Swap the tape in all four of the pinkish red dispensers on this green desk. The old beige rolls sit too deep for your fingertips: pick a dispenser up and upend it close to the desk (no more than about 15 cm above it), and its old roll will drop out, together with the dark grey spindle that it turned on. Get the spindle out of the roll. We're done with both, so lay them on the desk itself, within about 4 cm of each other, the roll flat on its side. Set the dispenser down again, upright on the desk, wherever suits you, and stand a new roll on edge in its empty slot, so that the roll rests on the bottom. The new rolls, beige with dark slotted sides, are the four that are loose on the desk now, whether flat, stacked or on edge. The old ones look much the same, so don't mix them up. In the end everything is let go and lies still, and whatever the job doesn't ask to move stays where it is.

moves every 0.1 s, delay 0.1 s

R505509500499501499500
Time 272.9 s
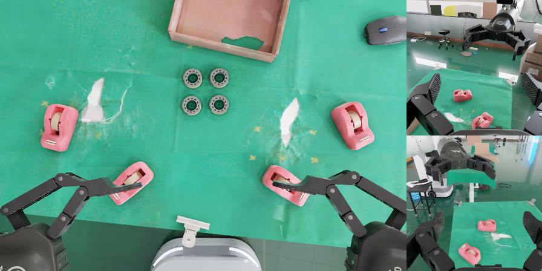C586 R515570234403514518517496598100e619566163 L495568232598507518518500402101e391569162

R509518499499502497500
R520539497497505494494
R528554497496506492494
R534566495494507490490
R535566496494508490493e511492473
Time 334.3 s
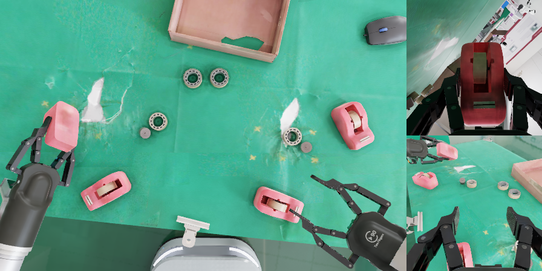C586 R546631236419532550552498585064e623567142 L429658266523523595440427532052e403588139

L502500502498498491490
hold
hold
L502500500
L503494499502502506490
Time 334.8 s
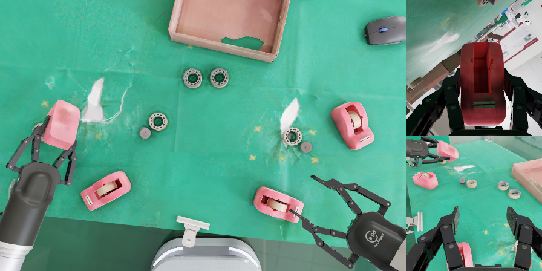C586 R546631236419532550552498585064e623567142 L429658266523523595430436532052e403587139

L504487499504503513490
L507478500506507527490
L509475500507509539490
L514489507506512543490
L519509512504514545490
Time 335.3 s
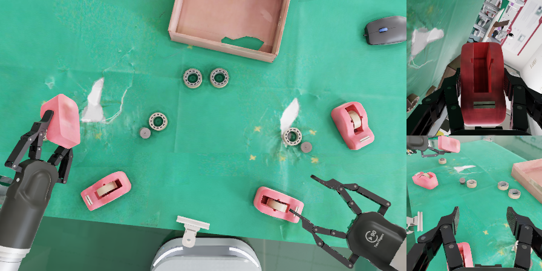C586 R546631236419532550552498585064e623567142 L433649268523523594471409530052e399584134

L522517517504516545490
L524513521505517544490e517515508
L525512522505518544490e516514514
L525512522506520545490
L526512523506521543490
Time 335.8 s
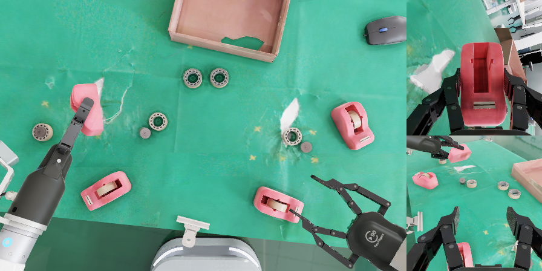C586 R546631236419532550552498585064e623567142 L442657277526538589557420517052e404588138

L524510525507522543490
L525509525507524542490
L524509525507525542490
L517509524507522536490
L513509521506519529490
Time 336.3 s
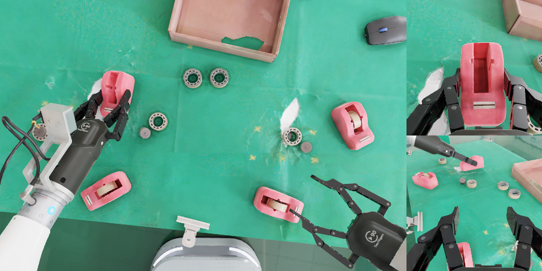C586 R546631236419532550552498585064e623567142 L455664287529550581596482477052e406588154

L507512513504510515490
L502512508502503504490
L502512501
L503510499
L502503500
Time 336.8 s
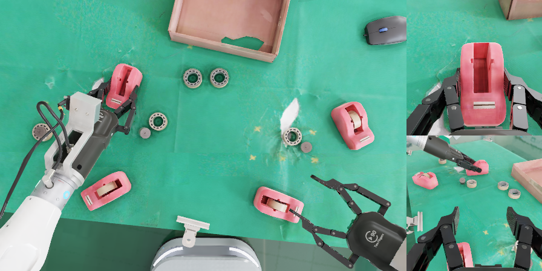C586 R546631236419532550552498585064e623567142 L457670291529553580594501465052e409588162

hold
hold
hold
hold
L500501500500500500523
L500500500500500500523
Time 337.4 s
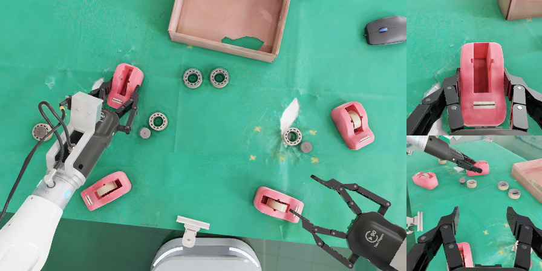C586 R546631236419532550552498585064e623567142 L458670291530552580594501465053e409588162

L499495498500500500521
L498491496500500500508
L495476493500501499500
L491465490501502499500
L468472481496506503500
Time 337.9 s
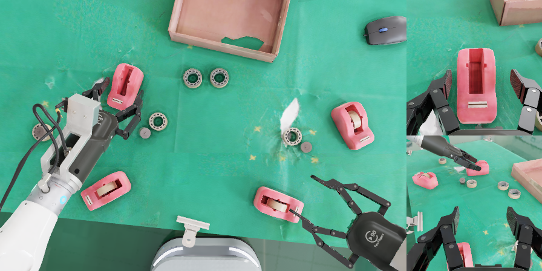C586 R546631236419532550552498585064e623567142 L459663289532551580593500463076e404583161

L446487472490509506500
L423489474489508511494
L418481481490506512494
L420481478489508512491e485407530
L418480475488510512494e496416530
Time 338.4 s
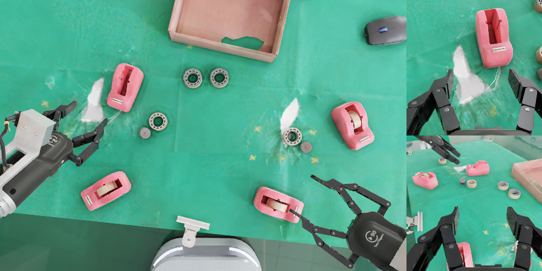C586 R546631236419532550552498585064e623567142 L440662272537568563586500450071e387552169

L413479472487512512500e503428526
L409479469486513512500e507446523
L429481477489511510500e508468517
L461486488494508506500
L494494496497504501500
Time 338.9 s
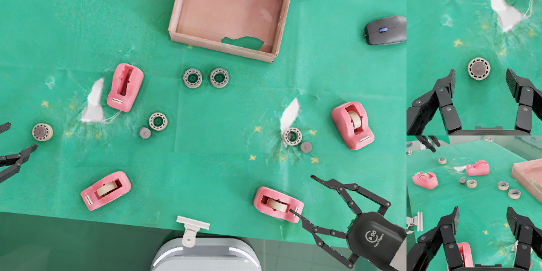C586 R546631236419532550552498585064e623567142 L408657260534584543578501437066e387530179

L498499498
hold
hold
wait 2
L501506502
L502511504
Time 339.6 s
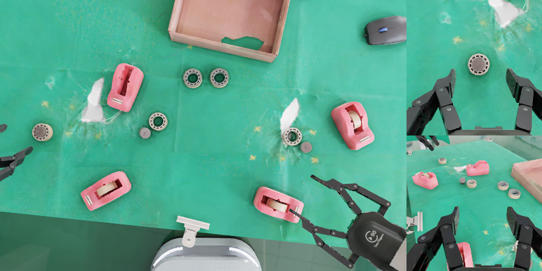C586 R546631236419532550552498585064e623567142 L407657259534585541576500435066e389531181

L506524505500500500492
L508533507500501500492
L507527502499501500494
L508524499
L507522503
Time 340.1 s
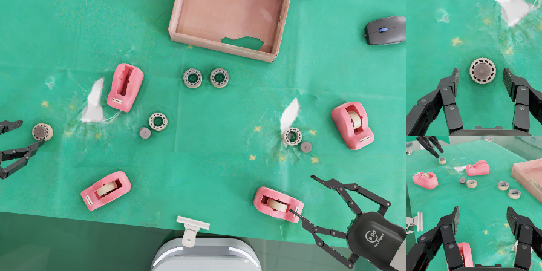C586 R546631236419532550552498585064e623567142 L409667262534585541576501435059e392540185

L506519503
L507514499
L503507500500500500472
L501502500500500500472
L500501500500499499480
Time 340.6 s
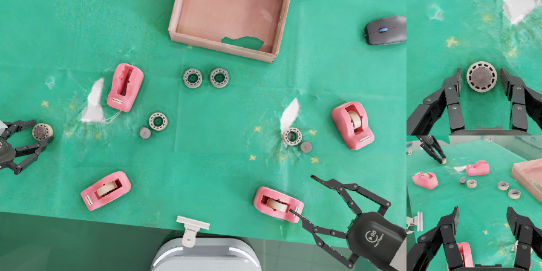C586 R546631236419532550552498585064e623567142 L411673264534585541576501435045e396547187

L501500500500499499492
L500501499500500500492
L500500499500500500492
L500497499
L500494499
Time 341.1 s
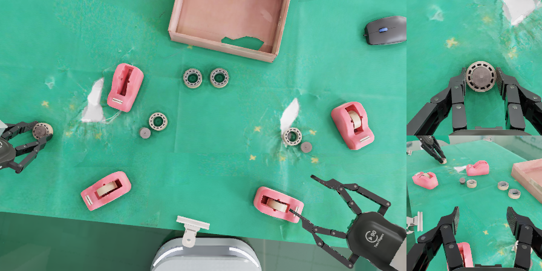C586 R546631236419532550552498585064e623567142 L411673263535584541576501435039e395546187

L498486501
L497479503
L501480511501496500490
L504485517501493501490
L506489516501493501490
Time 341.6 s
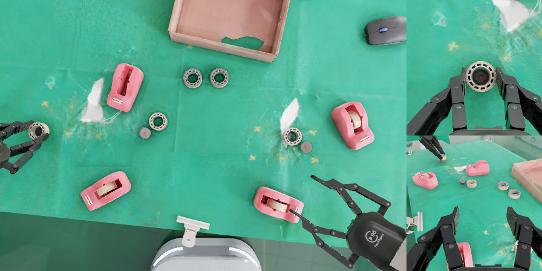C586 R546631236419532550552498585064e623567142 L412667264533585541578500438039e393539186

L505490515501495500490
L504493512501496500490
L504496510501496500490
L505498509500496500490
L504498509500496500490
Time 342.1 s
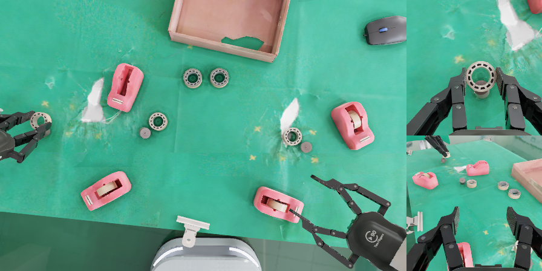C586 R546631236419532550552498585064e623567142 L414664269529585545584500445039e394534188

L506498508501497500490e501498501
L505498507501497500490
L502498504
L499499503
hold
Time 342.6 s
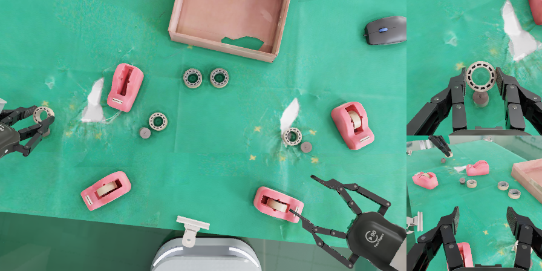C586 R546631236419532550552498585064e623567142 L415664272527585546586501449039e395533189

hold
hold
hold
L503504503
L505508506
R496504508499501499500 L505516504
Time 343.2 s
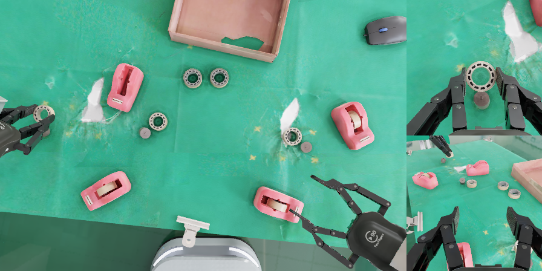C586 R546631236419532550552498585064e623567142 L415665273527584547586501449039e395534189

R492508516499503498500 L503522501
R482515533497505496500 L502520497
R474523546495507495500 L501515496
R470524557497509494500 L501507498499500500514
R469524560497509494500 L500503499500500500514
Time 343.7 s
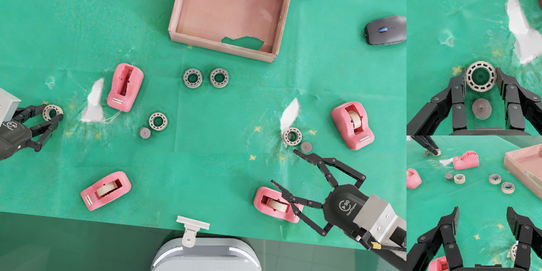C586 R539639250426540554560501580064e620570148 L416672274527585546586501449040e397541191

R468524559497509494500 L501501500500500500511
R468521562498509494500
R467519560498508494500 L499488499
R467518560498508494500 L499475500
R475509548500506496500 L498465504
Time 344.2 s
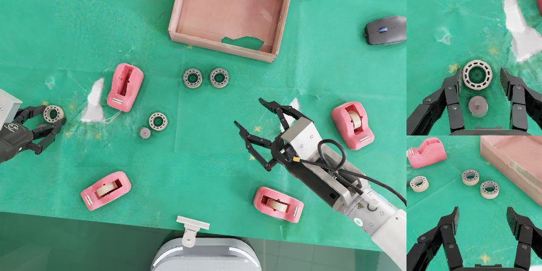C586 R525655277441553561573501568064e610574169 L417670273527585545586500449051e397539191

R480502533501503497500 L497464505
R490501515 L498477504
R494498506 L498489505
R499498503 L499498501
hold
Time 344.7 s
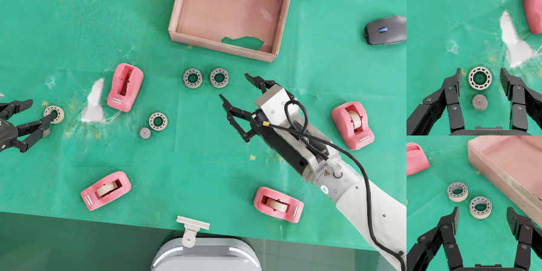C586 R519657288446555564576498565064e602572182 L416660274526585546586501449051e396529190

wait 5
R498505503
R495509505
R488520510500500501496
R481528514
R479530510
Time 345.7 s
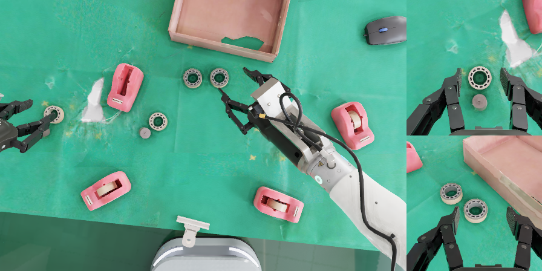C586 R518662293447555565576497564063e596577182 L417660274527585546586501449051e396529190

R476524505498498502500
R483514505
R487507504
R491500503500500501471
R497499502500501501471
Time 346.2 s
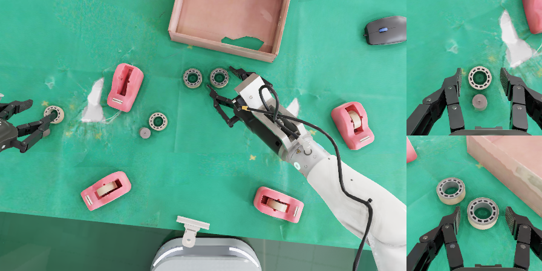C586 R512671296446555563576499565057e581585184 L417660274526585546586501449051e396529190

R499498501501500500479
R500500500500500500491
R500500499500500500491
R500500500500500500491
R501495500 L507495497499500497500
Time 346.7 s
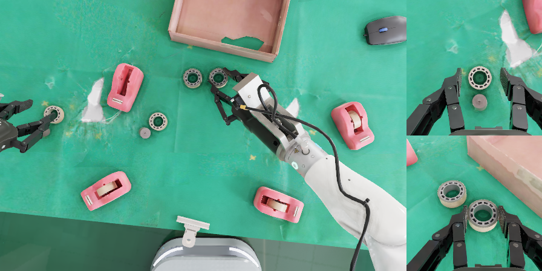C586 R511671296446555564576499565041e581585184 L417660274526585546586501449051e395529190

R501490500 L514489494498499494500
R497475493503497502490 L529476488494498487500
R495464485505496505490 L542465484492498482500
R490460468506493510490 L550458483490499480492
R486460457508491514490 L552457481489499480492
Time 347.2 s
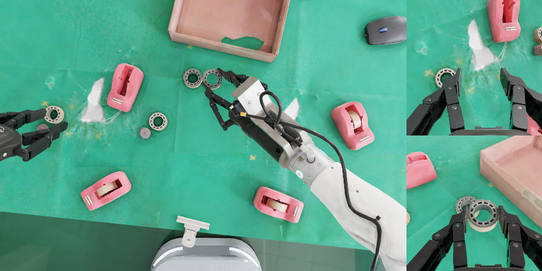C586 R507659292439548563572501569041e588584179 L430650267542582539586478453050e395526189

R482460450508490517490 L553457480488499480490e502499502
R477459447507489518490 L554457478487499480495e503504503
R477457449508489517490 L552459477487500481495
R477455451508490517490 L552461475486501482500
R475456453508490517490 L553461478485502482500
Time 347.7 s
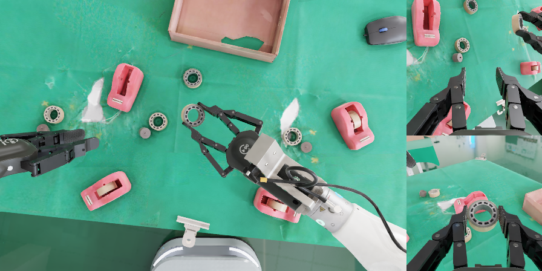C586 R497637268418518555557506582041e591591165 L456629257568569523572440466039e397525192

R476457455508490517490 L552462478485502483500
R481467468506492513490 L540474482489502488500e511513510
R486476479504495509490 L526483487493502492500
R494486493502498504490 L510494495497501497500
R498495498 L505499497
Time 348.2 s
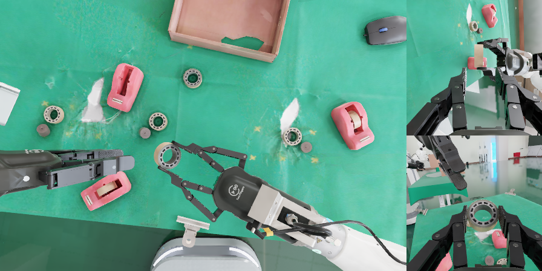C586 R489621251411495544544507589041e585594165 L474615249582556510557420478038e402531196

R500499500
hold
hold
hold
hold
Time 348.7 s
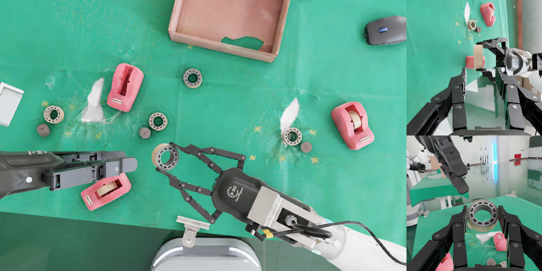C586 R489621251410495544544507590041e585594165 L475615249583556509556420478038e403531197

hold
L505504501
L509508501
L519515501500500500494
L526519503500500500494
L522514502
L514509501
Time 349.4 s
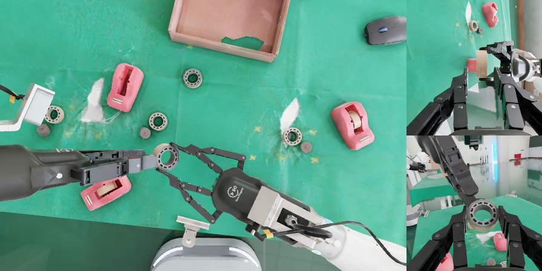C586 R489621251410495544544507590041e585594165 L482621249582556509557420479033e404532198

L506504501500500499474
L503501501500500499474
L501500500500500500483
L500500501500500500493
L500500501500500500493
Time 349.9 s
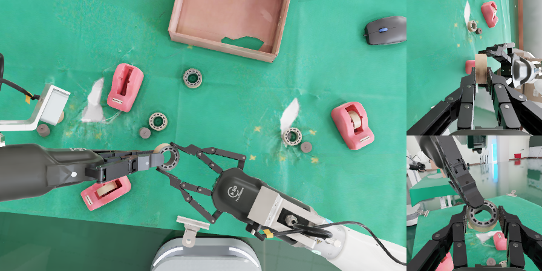C586 R489621251410495544544507590041e585594165 L485623250583556509556420479015e406533199

L500500500500500500493
R500499500500500500515
R499499500500500500515
R500500500500500500512
hold
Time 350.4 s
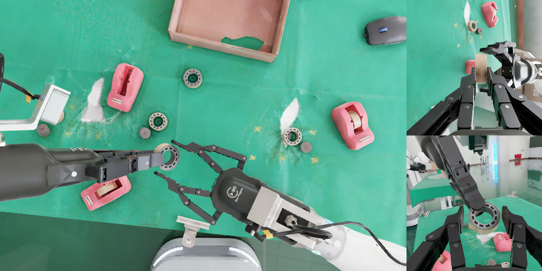C586 R489620251410494544544507590053e585594165 L485623250583556509556420479015e406533199

hold
hold
hold
R505500497 L496497500
R511500495 L493495500
R529502490500501498500 L483505512504499507490
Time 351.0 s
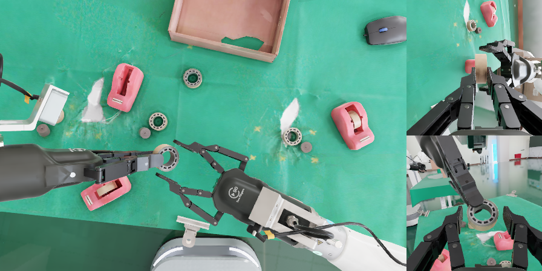C586 R490620250410494544544507590055e587593163 L484622249583556509556420478015e406532199

R544503486499501496500 L476515522507498515490
R561505487497503491506 L472522535511498522490
R569505490496504486506 L472526544513499526490
R575507491495504483508 L472528546512500528490
R576508491495504483505 L474528545511501529490e535472516
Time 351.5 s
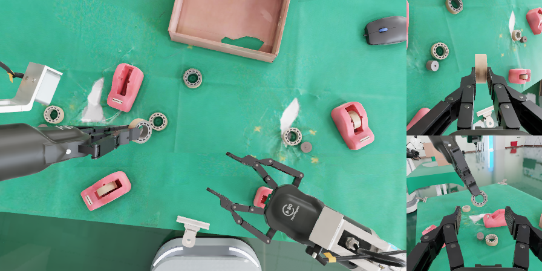C586 R513620245412507547547505588060e605585152 L470634263560578520579446472015e409518200

R573506492496503484500 L475530544510502529490e547481521
R569505491496503485500 L477530544510504529490
R551502493497502489500 L482531537507504526490
R535502495498502492500 L490530531505504522490
R516502497499501496500 L498524517502503513490
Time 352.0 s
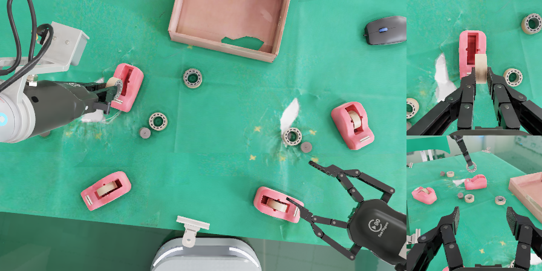C586 R543621242418529550552499585064e623566144 L455648284518593532594493467015e432512210

R506502499 L506516506500503504490e508519505
L504508501e493512501
L498504499
L499502499
hold
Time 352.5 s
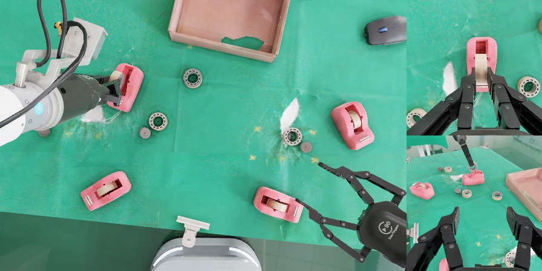C586 R545621242419531550553498585064e625563143 L456653287512594533593500465015e439517213

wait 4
L501503499
L501506499500498500490
L501507499
L501506498
L501505498
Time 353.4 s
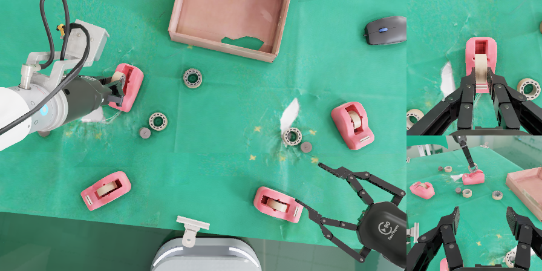C586 R546621242419531550553498585064e625563142 L456655287512594533594500466015e440519213

L500504500e491507499
L500505500e489508499
L497505499
L497508499
L500508501
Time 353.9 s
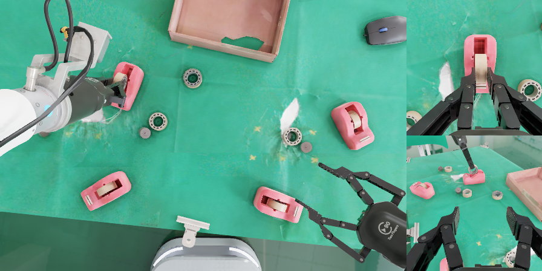C586 R546621242419531550553498585064e625563142 L456657287512594533594500466015e437521213

L501506502
L502506501
L502506502e496512500
L502506502e496513500
L499508501
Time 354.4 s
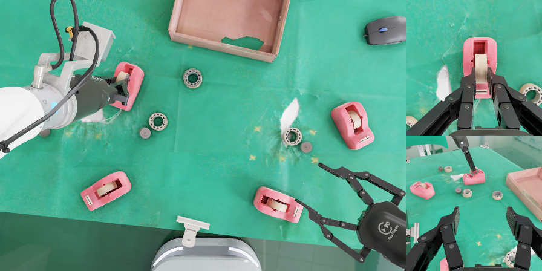C586 R546621242419531550553498585064e625563142 L457660289512594533594500466015e437525213

L499508501
L501507502
L502504501
L502502499
L502501499
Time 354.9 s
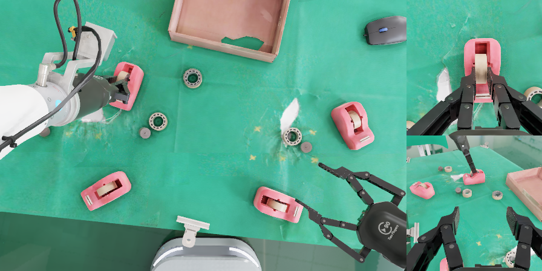C586 R546621242419531550553498585064e625563142 L457662290512594533594500466015e437529213

hold
hold
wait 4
L500500500500500500516
L499500500500500500516
R507505502499502499500 L499496498500500500513
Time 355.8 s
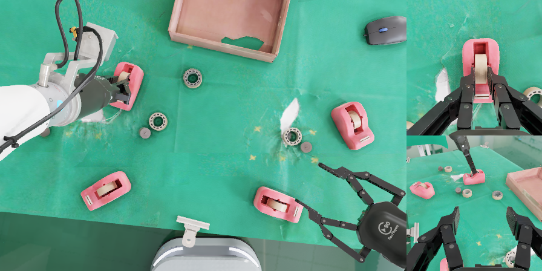C586 R546621242419531550553498585064e625563142 L457663290512594533594500466021e437528213

R513509505498504498500 L498491496
R529519511496509496507 L495475492501501500500
R542527516494513495507 L492462489502502500500
R551534518493516494510 L491462487508508493511e443467478
R553534519493517494507 L492469488514514487511e409493461
